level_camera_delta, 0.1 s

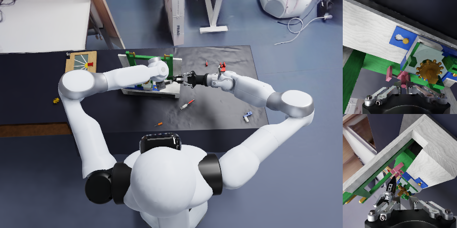R 6 997 563, -92 33 22, 7 68 -73, 19. L -129 1041 627, -21 86 47, -94 -3 -35, 10. Camera 1167, -1 94 34, 100 1 0

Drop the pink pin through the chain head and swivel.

R500500500500500500501 L500504501500500500490
